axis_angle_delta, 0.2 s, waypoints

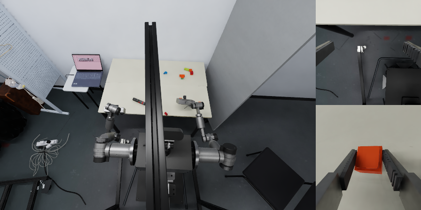R 628 -173 66, 65 22 -72, 7 -97 -23, 33. L 397 414 151, 30 3 -95, 1 -100 -2, 92. Camera -159 28 1338, 48 2 -87, 5 -100 0

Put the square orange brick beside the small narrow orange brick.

right position: 3.1 -16.3 -2.0; rotation: 0.24 -0.72 -0.65 3.9; gripper: 0.0
left position: 0.0 -0.2 0.1; rotation: -0.37 0.90 -0.22 0.1
